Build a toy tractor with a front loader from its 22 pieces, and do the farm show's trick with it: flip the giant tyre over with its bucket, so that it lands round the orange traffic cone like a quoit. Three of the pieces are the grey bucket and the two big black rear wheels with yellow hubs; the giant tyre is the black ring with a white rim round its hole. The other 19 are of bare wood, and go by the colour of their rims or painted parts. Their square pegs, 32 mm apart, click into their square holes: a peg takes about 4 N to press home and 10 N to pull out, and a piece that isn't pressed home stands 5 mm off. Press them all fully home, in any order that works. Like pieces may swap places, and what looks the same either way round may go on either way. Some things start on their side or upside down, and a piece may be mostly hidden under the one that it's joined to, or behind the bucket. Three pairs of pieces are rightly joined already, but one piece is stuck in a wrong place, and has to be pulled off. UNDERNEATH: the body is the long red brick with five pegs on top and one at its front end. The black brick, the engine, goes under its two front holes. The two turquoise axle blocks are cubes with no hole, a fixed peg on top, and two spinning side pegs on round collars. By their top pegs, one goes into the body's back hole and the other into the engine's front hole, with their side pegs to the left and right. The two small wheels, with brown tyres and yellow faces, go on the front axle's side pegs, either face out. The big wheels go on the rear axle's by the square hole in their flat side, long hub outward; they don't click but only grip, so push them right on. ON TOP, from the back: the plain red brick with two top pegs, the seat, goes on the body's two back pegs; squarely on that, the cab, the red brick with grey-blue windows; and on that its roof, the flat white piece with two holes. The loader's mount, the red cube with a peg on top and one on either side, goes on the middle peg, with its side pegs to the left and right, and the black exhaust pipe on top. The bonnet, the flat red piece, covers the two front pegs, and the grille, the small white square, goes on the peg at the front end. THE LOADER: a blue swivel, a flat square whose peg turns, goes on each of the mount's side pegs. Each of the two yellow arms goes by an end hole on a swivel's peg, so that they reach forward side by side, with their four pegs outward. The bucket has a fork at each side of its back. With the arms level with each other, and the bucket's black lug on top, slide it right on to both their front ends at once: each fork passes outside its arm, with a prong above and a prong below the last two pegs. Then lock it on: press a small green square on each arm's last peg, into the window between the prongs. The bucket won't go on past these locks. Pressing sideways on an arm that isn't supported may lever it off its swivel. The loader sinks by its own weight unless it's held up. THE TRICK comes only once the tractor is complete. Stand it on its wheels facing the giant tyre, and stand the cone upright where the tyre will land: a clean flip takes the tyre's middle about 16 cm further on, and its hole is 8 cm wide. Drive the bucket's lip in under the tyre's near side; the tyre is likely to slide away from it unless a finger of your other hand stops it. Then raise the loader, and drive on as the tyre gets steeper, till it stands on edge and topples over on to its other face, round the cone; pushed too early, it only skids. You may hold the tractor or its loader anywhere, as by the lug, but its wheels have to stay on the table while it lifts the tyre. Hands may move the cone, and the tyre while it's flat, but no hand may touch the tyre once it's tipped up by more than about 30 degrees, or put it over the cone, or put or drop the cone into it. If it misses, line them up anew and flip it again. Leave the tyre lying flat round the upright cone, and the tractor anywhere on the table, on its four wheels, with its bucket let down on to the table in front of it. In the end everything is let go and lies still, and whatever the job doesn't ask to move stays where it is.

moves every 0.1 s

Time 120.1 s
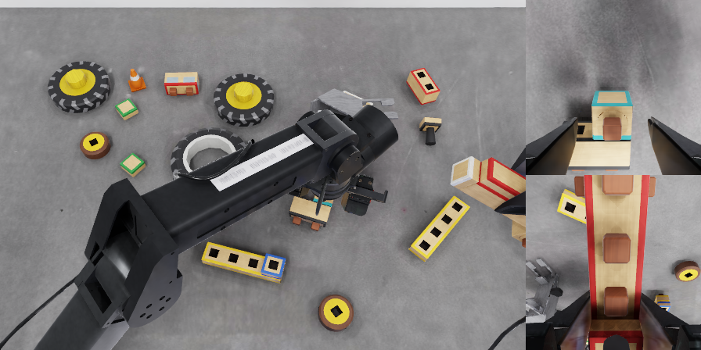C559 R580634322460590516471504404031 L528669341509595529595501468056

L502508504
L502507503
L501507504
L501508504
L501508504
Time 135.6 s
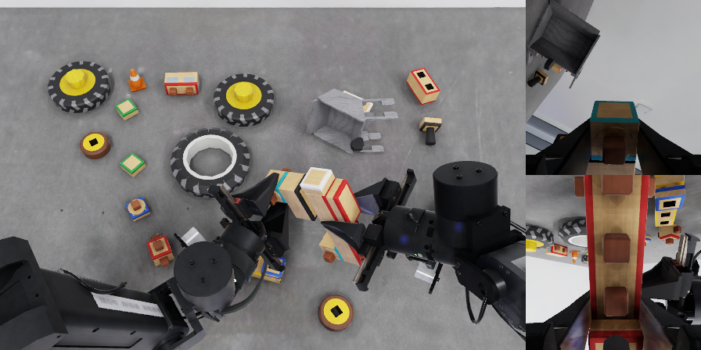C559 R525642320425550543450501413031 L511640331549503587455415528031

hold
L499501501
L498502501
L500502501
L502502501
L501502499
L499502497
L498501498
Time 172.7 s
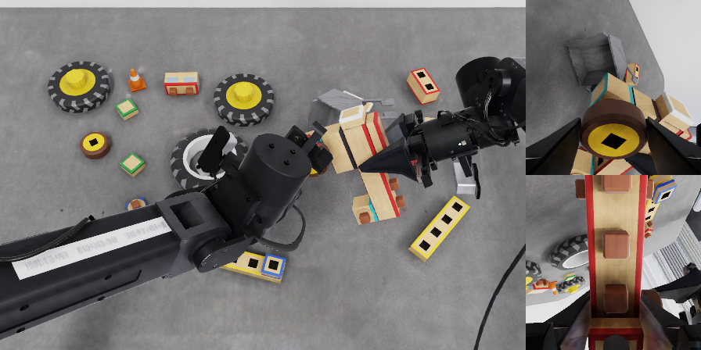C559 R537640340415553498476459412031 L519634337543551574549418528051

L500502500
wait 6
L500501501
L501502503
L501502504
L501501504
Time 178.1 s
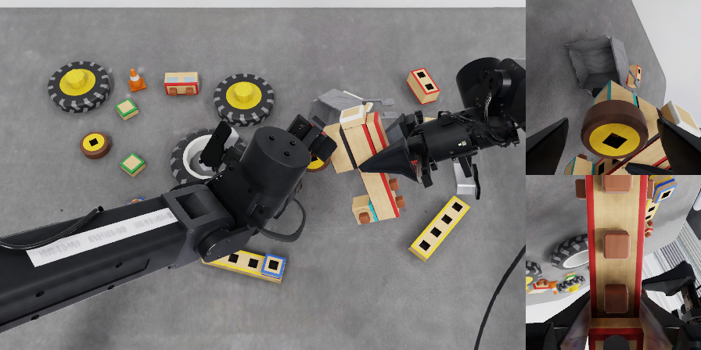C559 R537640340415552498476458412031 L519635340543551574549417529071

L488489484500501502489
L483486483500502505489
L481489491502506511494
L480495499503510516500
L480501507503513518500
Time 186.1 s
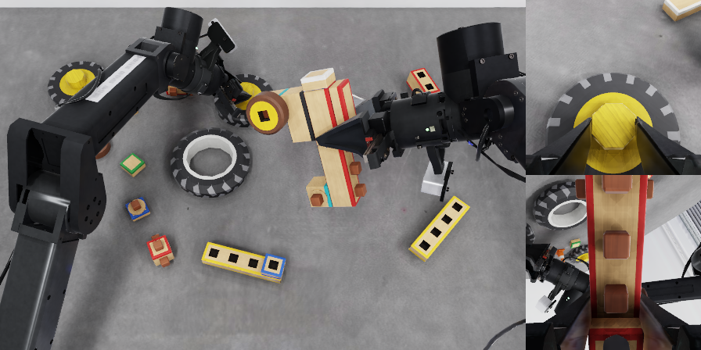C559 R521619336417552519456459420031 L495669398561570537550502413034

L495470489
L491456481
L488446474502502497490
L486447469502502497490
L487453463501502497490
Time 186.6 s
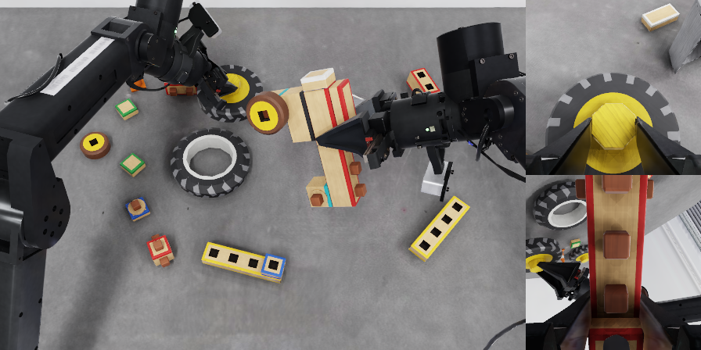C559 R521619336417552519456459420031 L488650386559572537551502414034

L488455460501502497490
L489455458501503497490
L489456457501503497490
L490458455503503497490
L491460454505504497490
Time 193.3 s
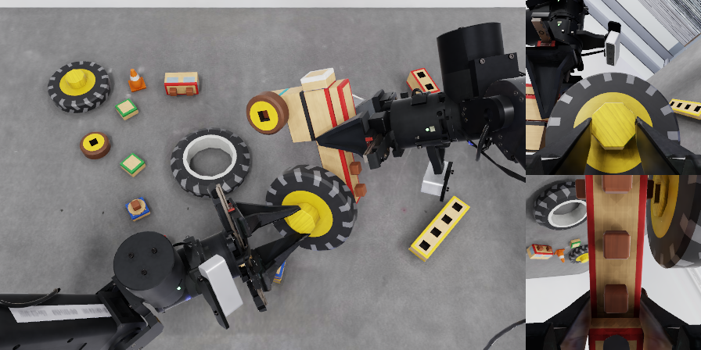C559 R521619336417552519456459420031 L516628312590492542533575443034

L502506504
L503505504
L502504502
L501502501
L500502501
L500502501
L500502501
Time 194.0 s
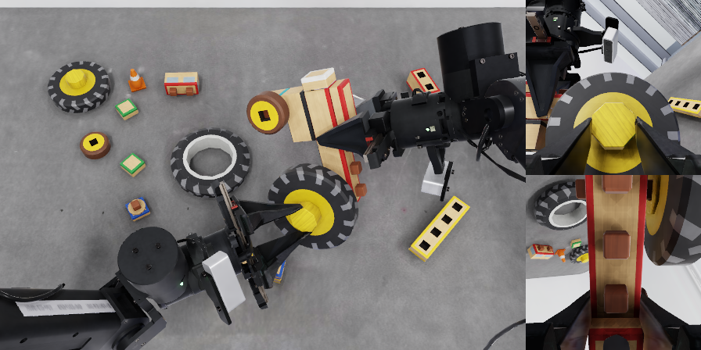C559 R521619336417552519456459420031 L516629313591493541532576443034

L500502501
L500502500
L500502500
L500502500
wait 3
R498499496497499502490 L500505505499498500490
R496497493496499503490 L501510510497496500490
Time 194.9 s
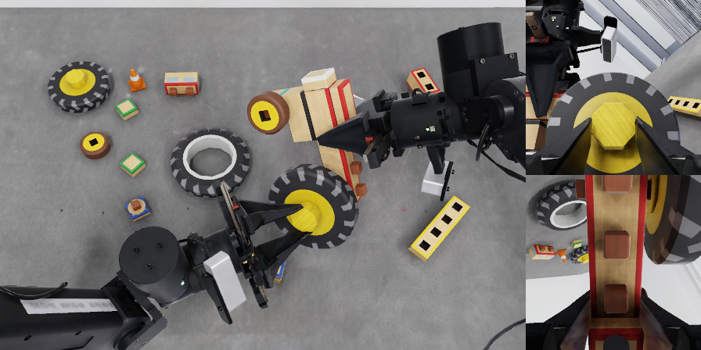C559 R521619337417553520455459421031 L517630314591493541532576443034

R494496489494498504490 L501513513495495500490
R492494486493496506490 L499514514494494501490
R490492483492495507490 L498513513495494501490
R489491482492495508490 L496512512495494502490
R490491484493495507490 L495510510496495502490
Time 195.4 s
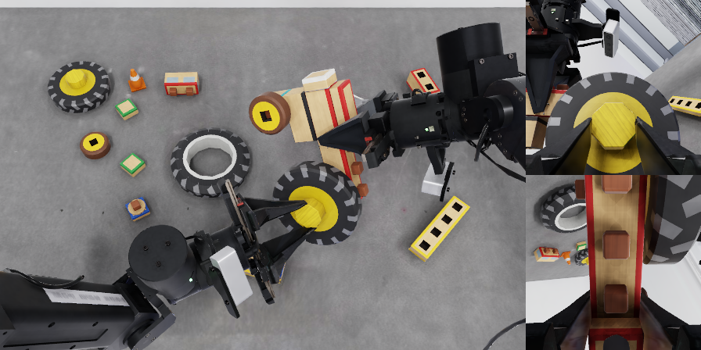C559 R522620337418554521453459422031 L518631315590492542534574442034

R492492487495496506490 L496507507497496502490
R493493489496496506490 L496505504498496501490
R494494492497497505490 L497504502498497501490
R495495492498497504490 L497502502498498501490
R496496495499497503490 L498501500499499500490
R498497497500498502490 L498499499
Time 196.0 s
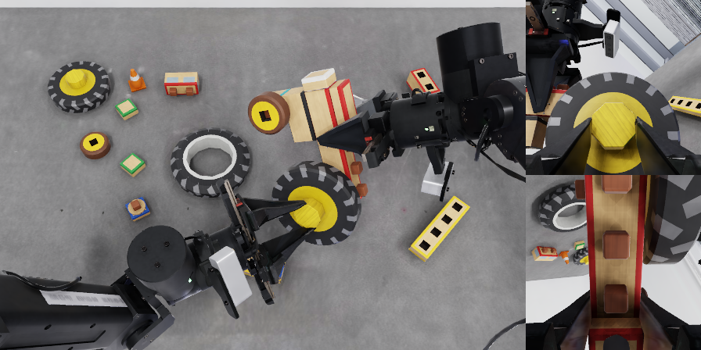C559 R521620337418553520454459421031 L518631315590492543534574442034

R498497498 L498498498500500499490
R499498499 L499499498
R499498499
R499498499
R499498499
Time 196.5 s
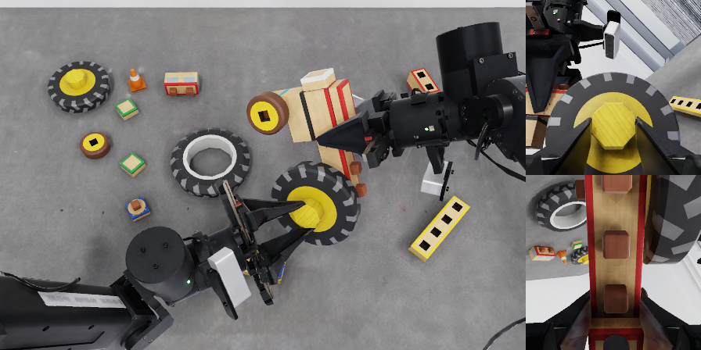C559 R521619337417553519455458421031 L518630315590491543534574442034

R499498499
R500498499
hold
hold
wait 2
L500501501500500500521
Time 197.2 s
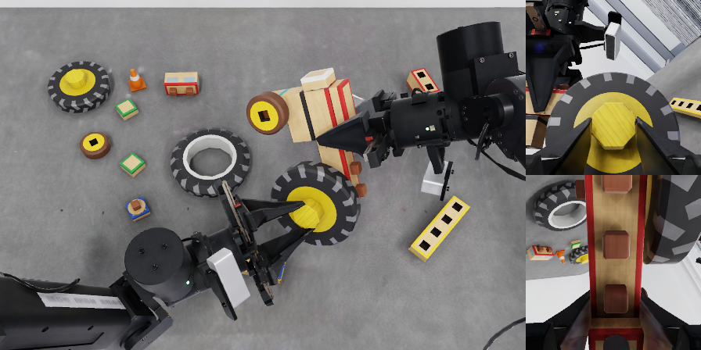C559 R521619336417552519456458421031 L517630315590491543535574442034

L500501501500500500521
L500501500500500500517
hold
hold
hold
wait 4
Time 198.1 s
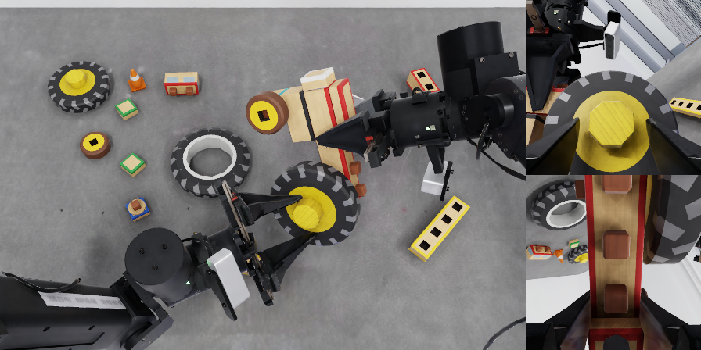C559 R521619336416552518456458421031 L517630315590491543535574442053

hold
hold
hold
L494501497
L487502493
R498501499506495499490 L480501492502497503524
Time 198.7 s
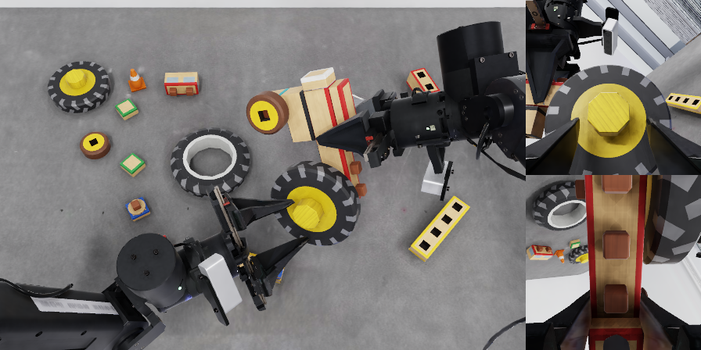C559 R521619336417552519456459420031 L514631313590492544535574442059

R497502499512491497490 L477500492503495506524
R494503498515488496490 L474504499504492512513
R492505498516487496490 L472509507504489517500
R491506498517486496490 L470512512504489520500
R491507498517486496490 L470514514503489521500
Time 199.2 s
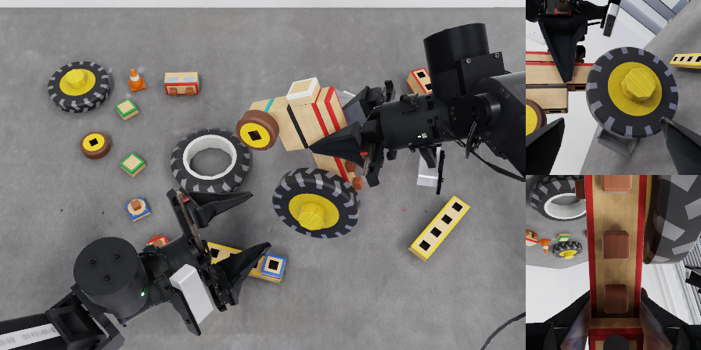C559 R518621335416553515471481406031 L501632314583506555526584452077

R491506499517487497490 L469515516503490522500
R491506499518487497490 L469514517503491522500
R490507499518487497490 L469512518502492522500
R489509499517486497490 L469512519501493523500
R490509499517486497490 L468512520501495523500
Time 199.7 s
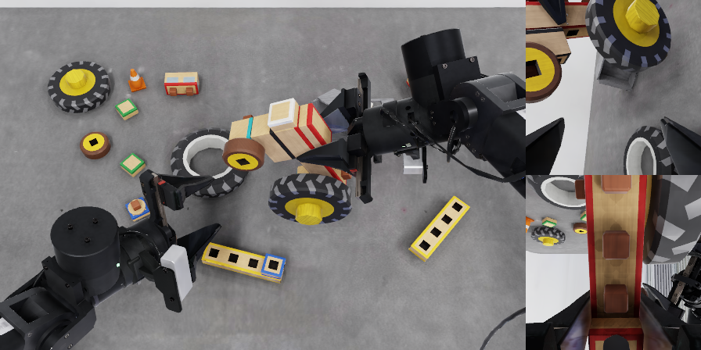C559 R513624334416554510492506401031 L486637324568529568503590458077

R490508499518487497490 L468512520500496523500
R493503500512492498490 L482507510500499514500
R493505500512492498490 L483507510500499514500
R492507500514489498490 L476508516499498518500
R493505500511491498490 L481505512500499514500
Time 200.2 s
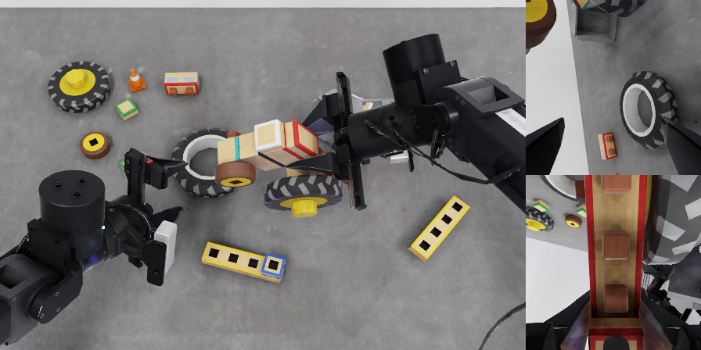C559 R510627334417555508508525404031 L474641332554546571482588457077

R493505500512491498490 L480507512499500514500
R492505500515490499490 L475509517498500517500
R493504500512492499490 L482505513498500513500
R493505500512491499490 L482507512497501514500
R492507500514489498490 L476508517496501517500
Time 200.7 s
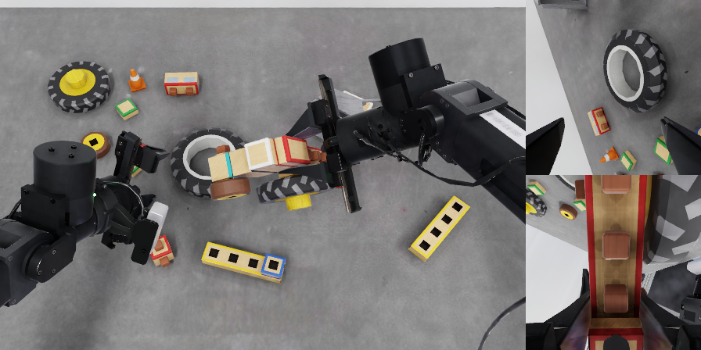C559 R507629333417555505522541411031 L465645339541559569463580453077

R493505501511492499490 L480506513497501514500
R493504501513491499490 L480507513496502514500
R492505501515489499490 L476509517495503517500
R493504501512491499490 L480507513496502513500
R493504501513491499490 L480509512494503514500
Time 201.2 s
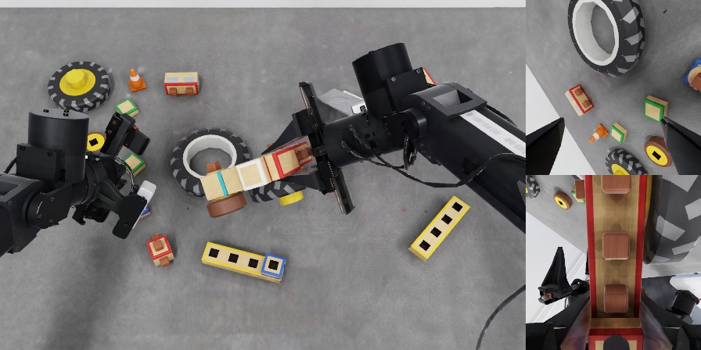C559 R504631332417556502534554423031 L455649347527571565446567449077

R492504501515490499490 L476510517492503516500
R493504501512492499490 L480508513494503513500
R493504502513491499490 L480509511493504513500
R493504502516489499490 L477511516491505515500
R494503501513491500490 L481509512493504512500
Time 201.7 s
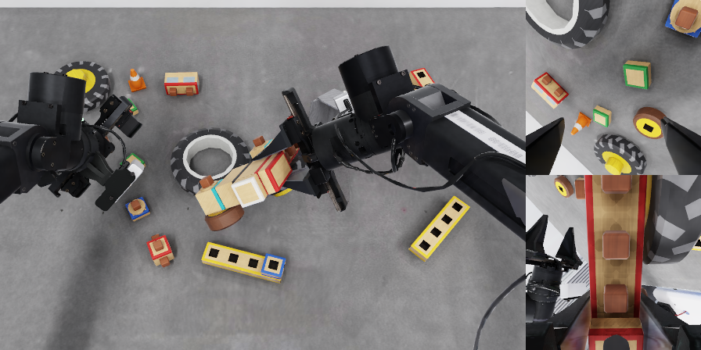C559 R501634331418557500545565439031 L444654356512582556432548445077

R494503501513490500490 L481510510491505512500
R493503502516488500490 L478512515489506514500
R494503501512491500490 L482510510491504510500
R495502500513490500490 L483513508489506510500
R496501501514489500490 L482512512488507511500
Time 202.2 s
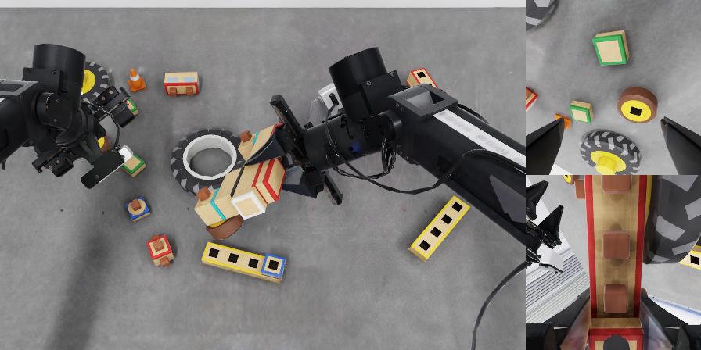C559 R499635331418558498553574459031 L436658364501590544421528445077

R496501501512491500490 L484512508489505509500
R498501501507495500490 L487512504489506508500
R499500501504498500490 L489512505489506507500
L489512504490505507500
L491511501491505506500
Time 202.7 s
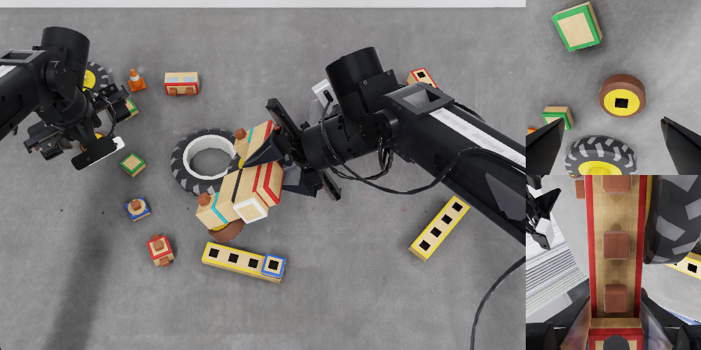C559 R498635331419558497556576466031 L430664369492594532416511448077

R499500502 L495507499493504504500
L496507498494503502500
L497507497495502502500
L497509498495502502500
L497509498495503502500
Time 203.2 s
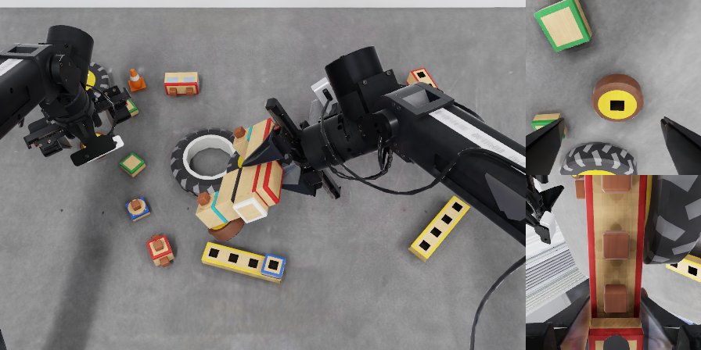C559 R498635332419558498556577468031 L429667370490596528414506450077

L498509499495503502500
L498507498495502502500
L498504497496502501500
L499502496497502501500
L499502496
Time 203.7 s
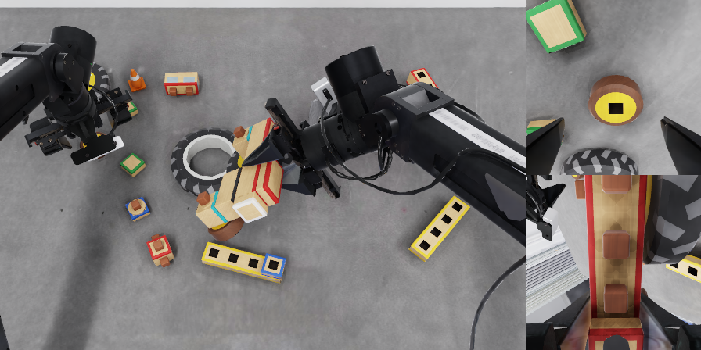C559 R498635332419558498556577468031 L428668371489596525413503451077

L500502496
L500502496
L500502497
L500501498
hold
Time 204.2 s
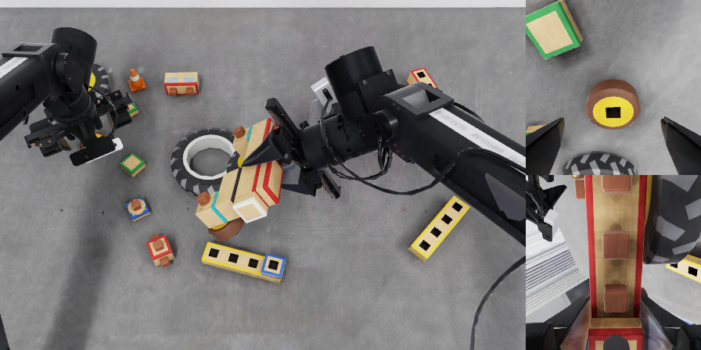C559 R498635332419558498556577468031 L428669370489596524412501452077

hold
hold
L499507502
L499512504
L498512504
L498510503
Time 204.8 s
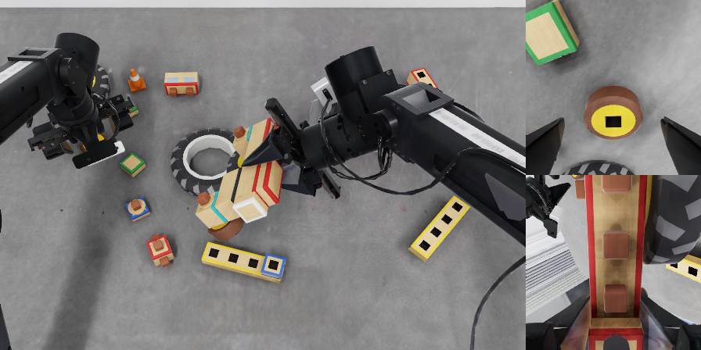C559 R498635332419558498556577468031 L428672370489597523412501452077

L498508503
L499509503
L499509503
L499508503
L498508503
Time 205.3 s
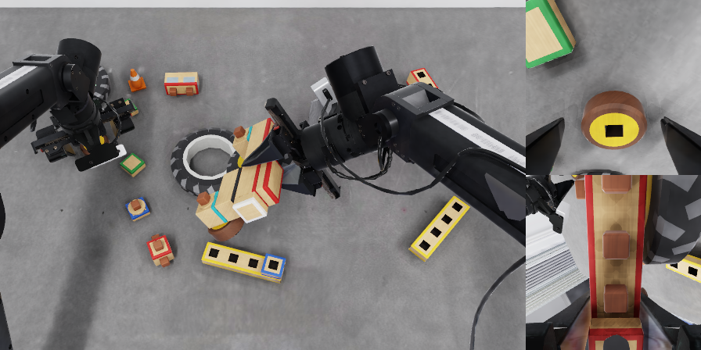C559 R498635332419558498556577468031 L427676371488597523412501452077

L498506502
L499504501501499500460
L500502501501499500460
L500501501501500500460
L500500501500500500460
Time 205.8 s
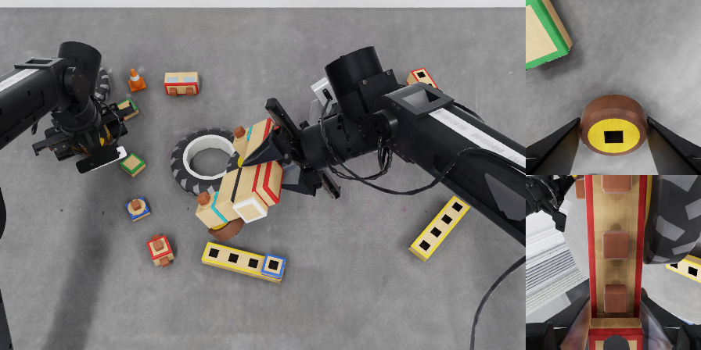C559 R498635332419558498556577468031 L427677372488597523412501452051

L500500501500500500460
L500500500500500500460
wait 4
L500492500
L500484500
L506470494499504495490
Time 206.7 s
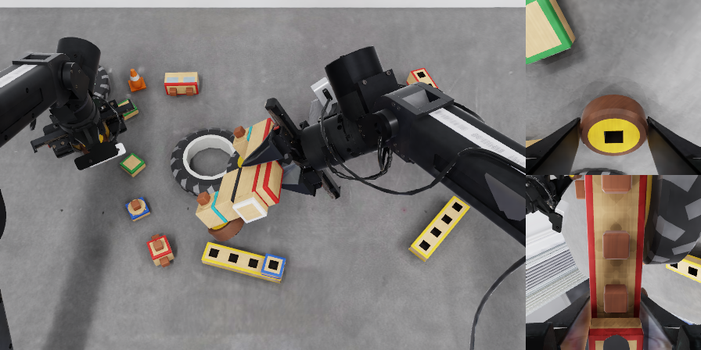C559 R498635332419558498556577468031 L427674371489597523412501452051

L513459487499508491490
L522454479498511488490
L529455474497512487490
L534458469497513486490
L536460467497512486490
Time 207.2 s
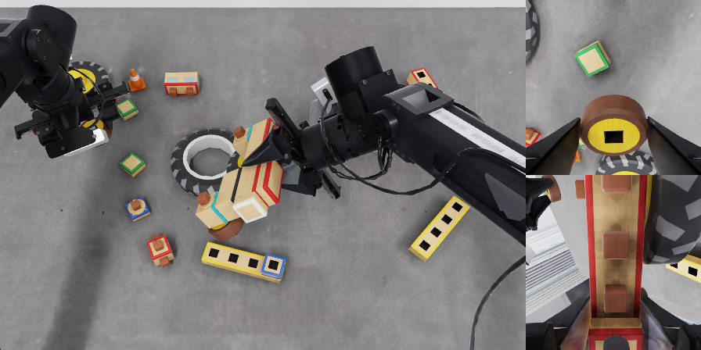C559 R498635332419558498556577468031 L437653361510597521407517466051

L538462465497512486490
L539464464496512486490
L539465464496512486490
L540466463496512486490
L535471467497510487490
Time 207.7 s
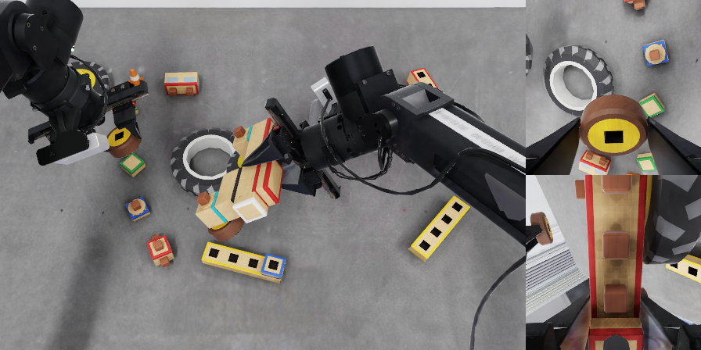C559 R498635332419558498556577468031 L456637345533594511408535483051

L531476471497508489490
L528479474497508490490
L518486482498505493490
L520487482499505492490
L525486478498506491490
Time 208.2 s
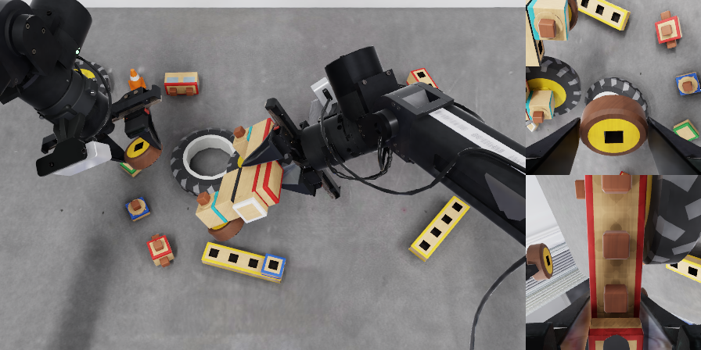C559 R498635332419558498556577468031 L465630336545589505411545490051

L528485476497507490490
L521489481498505492490
L517495484498504493490
L516498486498504493490
L517497488499504493490
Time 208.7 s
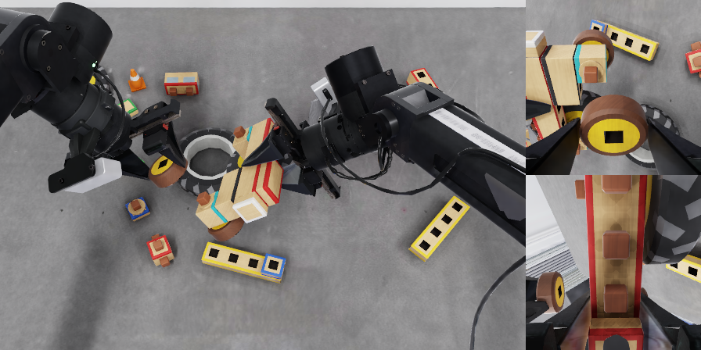C559 R498635332419558498556577468031 L474628328554584497416554496051

L515496490499503494490
L512496492499502495490
L508497494499501496490
L506499496500501497490
L507500496500500497490
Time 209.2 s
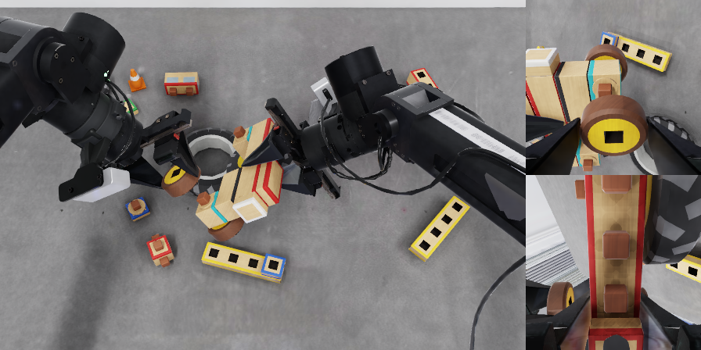C559 R498635332419558498556577468031 L478629325557582494418557498051

L507501496
L507501496
L507501496500500497490
L505498497
L504496499
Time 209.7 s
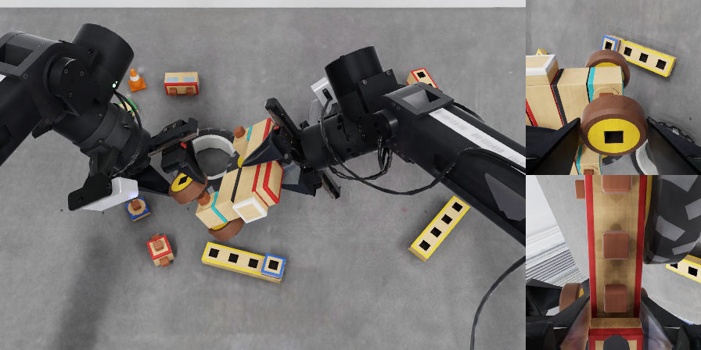C559 R498635332419558498556577468031 L480631324558581494419558499051

L503495499
L503496498
L502496498
L502496498
L502497499
hold
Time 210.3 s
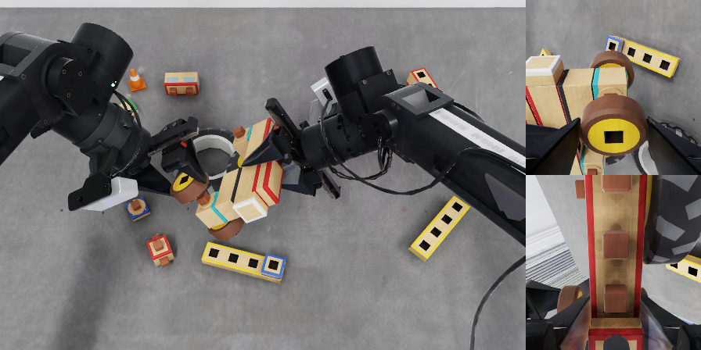C559 R498635332419558498556577468031 L481630324559580494419559498051

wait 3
L502501499500501500490
L504503498500502500490
L505504497500503500490
L504505497
L503506498
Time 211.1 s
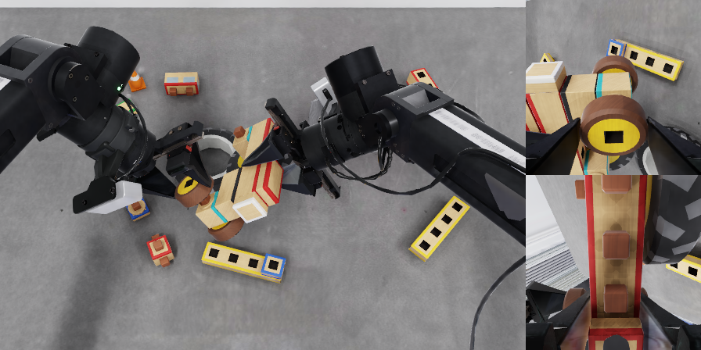C559 R498635332419558498556577468031 L483631322559580493420560500051

L502505499
L502504499
L501503500
L500502500
hold
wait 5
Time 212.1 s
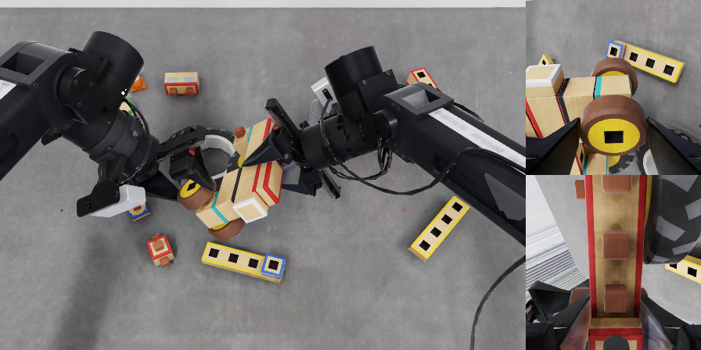C559 R498635332419558498556577468031 L483632322559580493420560500051

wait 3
L499500500
L498499501
L498500501
L498501501
L498500499
L497500497
L499499498
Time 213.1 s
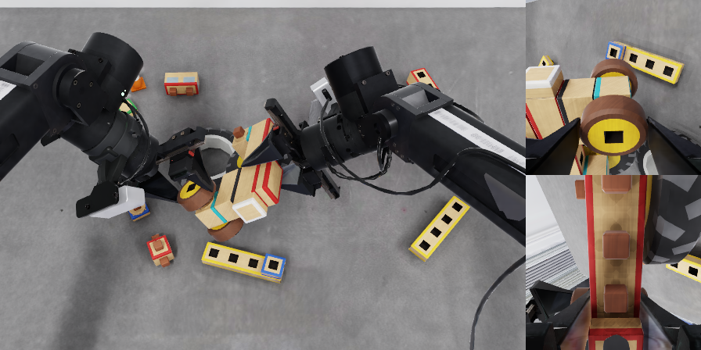C559 R498635331419558498556577468031 L483632322560580492420560500052

L501497499
L501498501
L500499503
L500500502
L500501500
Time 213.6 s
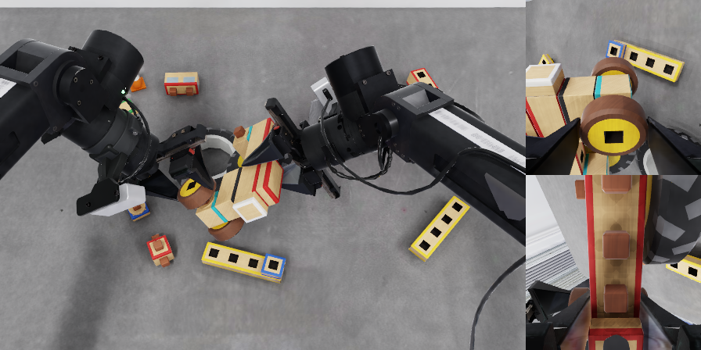C559 R498635332419558498556577468031 L483632323559580493420560500052

L500501499
L500502498
hold
hold
hold
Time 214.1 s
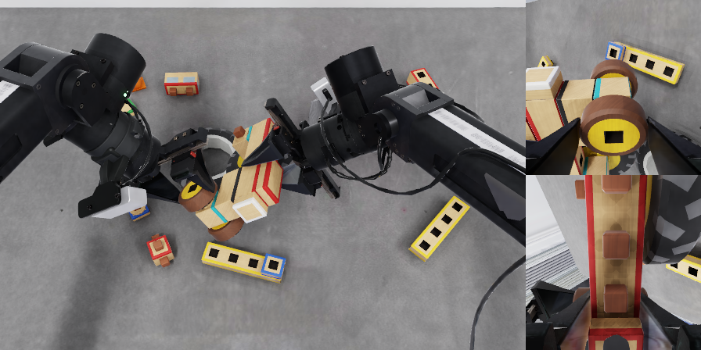C559 R498635332419558498556577468031 L483633322559580492420560501052

hold
R498496500500500501490 L502503497499500500490
R497493501501499503490 L504507493497501500490
R495490502502499505490 L506509491496501501490
R493486502502499506490 L505510490496501501490
R493485503503499507490 L505509491496501501490
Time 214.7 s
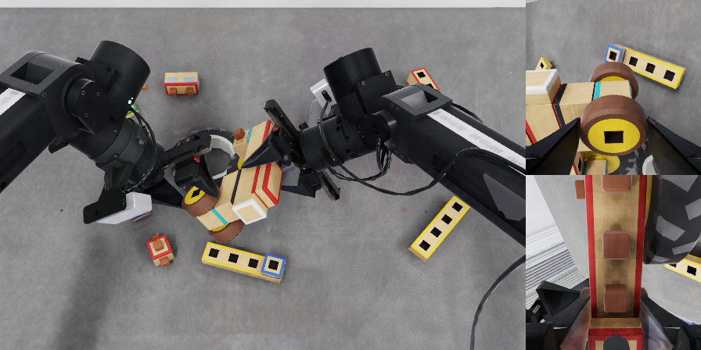C559 R498636331419559497556576468031 L484635321559580492420560499052

R494485503503499506490 L503505492496501501490
R493484503503498507490 L503505492496502501490
R495487503502499505490 L501503494497502500490
R496490502502499504490 L500501497498501500490
R497492501502499503490 L500499499499501500490
R498493502502499503490
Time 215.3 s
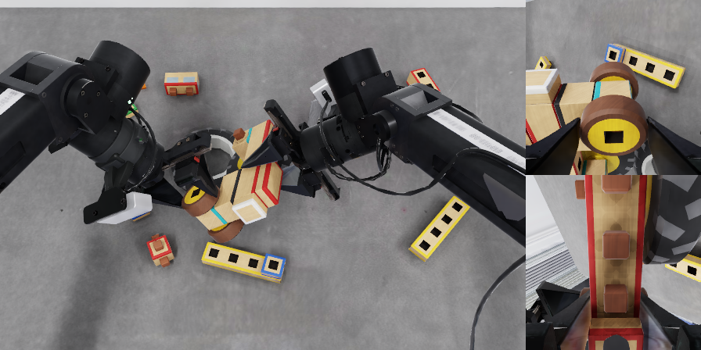C559 R498636331419558498556576467031 L484634321559580492420559499052

R499496501501500502490 L499499500500500500490
R500499500501500500490 L498497503501500500490
L499497502
L500498501
hold
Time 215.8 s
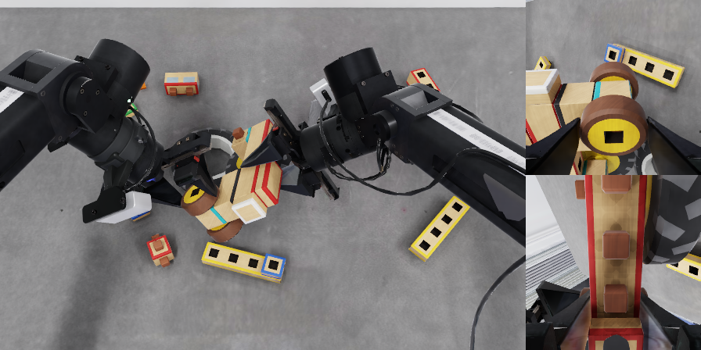C559 R498635331418558498555577468031 L484634321559581492419559500052

hold
hold
L501499501500500499521
L500499501500500499521
L500500500500500499516
L500500500
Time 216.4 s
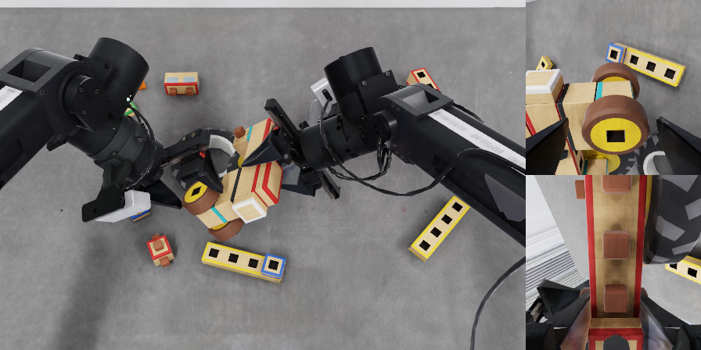C559 R498635332419559499556577468031 L484633321559580492420560500070

hold
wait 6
L496495501
L492489501
R501502501503504494490 L485483503501497501489
R502504501506508488490 L480481504501495502489
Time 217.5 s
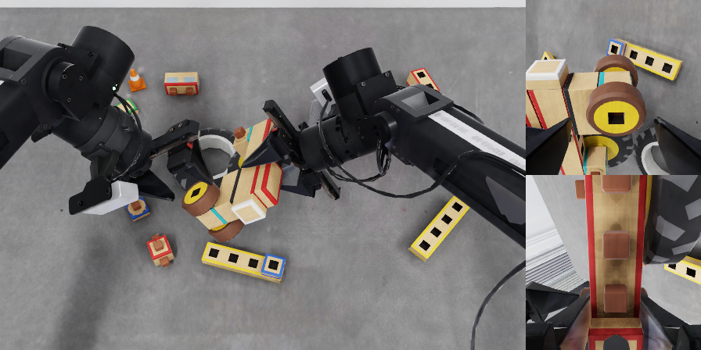C559 R498635331420560499557576469031 L482630323560580494420560499066

R503505502507510486490 L474488512503491503494
R504506504507511487490 L469496519504488504500
R505507505506510489490 L469501522504488505500
R505507505507510490490 L471504524504488504500
R505506506508511490490 L471506526505488504500
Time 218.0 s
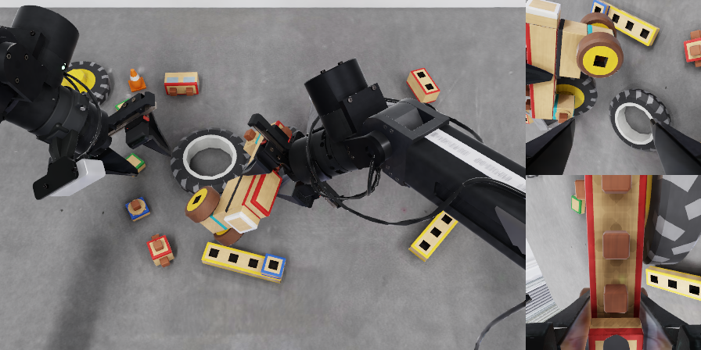C559 R499638330434574516567567468031 L467627332556582510419557488060

R505504507508511491490 L471508527505488504500
R505504508509512492490 L472510528504488504500
R505504508510512492490 L472512529504488503500
R505504508510512492490 L472512528504488503500
R506503508510513493490 L473512528504488503500
